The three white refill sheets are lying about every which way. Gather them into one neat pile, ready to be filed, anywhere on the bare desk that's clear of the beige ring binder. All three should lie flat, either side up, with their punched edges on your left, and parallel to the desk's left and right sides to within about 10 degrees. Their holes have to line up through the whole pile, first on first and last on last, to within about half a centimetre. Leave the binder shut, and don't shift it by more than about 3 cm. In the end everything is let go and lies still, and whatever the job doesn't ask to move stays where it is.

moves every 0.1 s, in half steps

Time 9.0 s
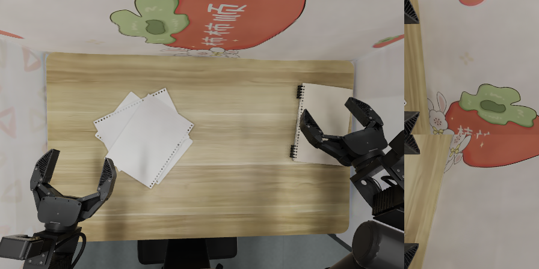C594 R578623273478559578597502526108e575608151 L443620247517526595599498483109e427566109

R477510505494492493500 L495496487
R452518513491484486500 L490492472502498500500
R415524523485472479500 L483488449504498501500e463434490
R393534527482464473500 L477488433504498501500e449418493
R382532532482456473500 L479490425502500500500
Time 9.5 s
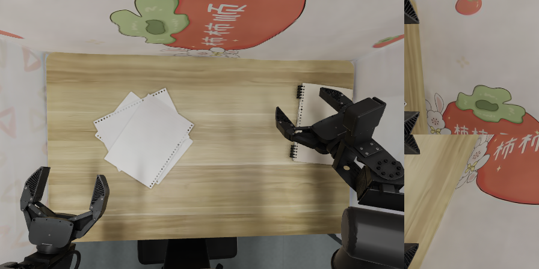C594 R561630277475572565589492544108e588606165 L440615237516522596599498484109e421556107

R383534528480454474500 L477490423502498500500
R390526522485446477500 L475490424502496502500e474428502
R435512510486470483500 L484498454e457456509
R441508509485472479500e578392659 L492496455
R422506488478460474500e577354692 L485484440504500499500
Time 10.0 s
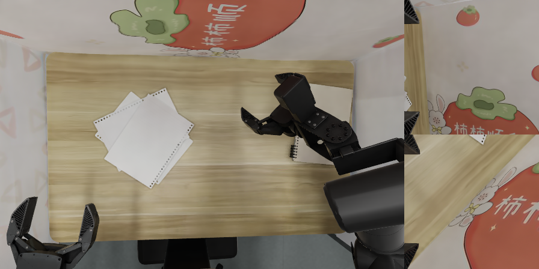C594 R540637279466582547569488571108e601598191 L435611223514518597599499486109e417542107

R411492476472444465500e562322728 L476488425504498501500
R420470452469430462500e544302728 L474490426502496502500e489460506
R438456434468422458500e519292711 L476486427502496502500e481464508
R463444422471422459500e503296671 L480486427502498500500
R472442410472420463500e489306637 L478488427502498500500
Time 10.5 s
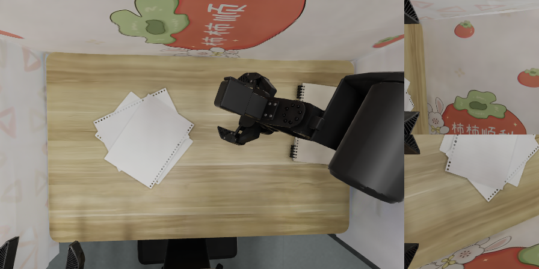C594 R521633268466593514528496596108e605573223 L429606205511514598599500489109e416533108

R483448420475430471500e484332598 L481490441502498500500
R490456435481442480500e483364565 L486494454
R498474474494468489500 L493498477
R504490499501492496500 L498502492e491500504
Le490502502
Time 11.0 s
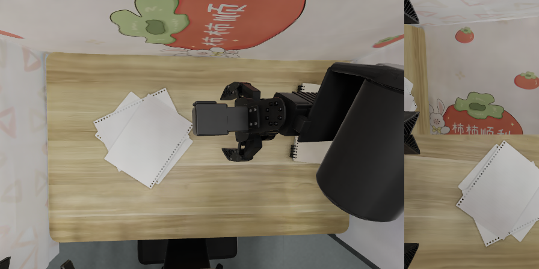C594 R518626258475597495497505600108e603551235 L427605198510513599600500490109e416531108

hold
hold
hold
R475510499500490500493
R452520498502480502493
R425532494502468502482
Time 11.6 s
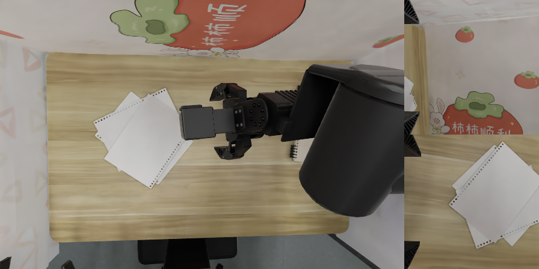C594 R513628258474596494491503599105e600551237 L427605198510513599599500490109e416531108

R406540492503462503485
R398546492503458503477
R402548491503458503483
R402548493503458503477
R402546493503458503484
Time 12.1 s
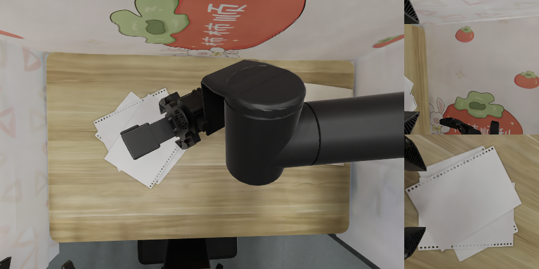C594 R488638256473595488455499590076e582553248 L427605198510513599599500490109e416531108

R403548495503460503478
R403550497503460505484
R403556497503460505478e414544509
R407560494503462505485e414552500
R413572488501466506481
